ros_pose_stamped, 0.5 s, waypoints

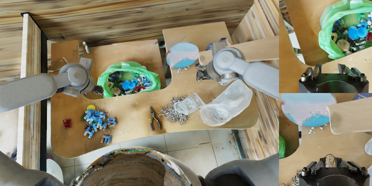R 442 -325 184, 23 -1 -97, -4 -100 0, 23. L 415 174 156, 16 -5 -98, -27 -96 1, 41. Camera 94 -8 1001, 34 -2 -94, -7 -100 0
right_pose: {position: {x: 0.4420, y: -0.3245, z: 0.1836}, orientation: {x: 0.993, y: -0.018, z: 0.115, w: 0.003}}
right_gripper: {position: 0.0230}
left_pose: {position: {x: 0.4147, y: 0.1739, z: 0.1557}, orientation: {x: 0.987, y: -0.133, z: 0.085, w: 0.015}}
left_gripper: {position: 0.0408}

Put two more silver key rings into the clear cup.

right_pose: {position: {x: 0.4648, y: -0.4761, z: 0.1805}, orientation: {x: 0.985, y: 0.011, z: 0.173, w: -0.005}}
right_gripper: {position: 0.0123}
left_pose: {position: {x: 0.4558, y: -0.0014, z: 0.1263}, orientation: {x: 0.973, y: -0.216, z: 0.085, w: 0.019}}
left_gripper: {position: 0.0398}
